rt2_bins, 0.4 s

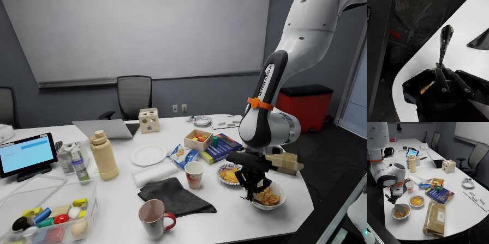R 296 150 89, -19 25 -95, 96 26 -12, 7. Camera 18 590 630, 77 -48 -42, -56 -83 -7

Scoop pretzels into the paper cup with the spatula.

0 126 128 124 81 108 126 254
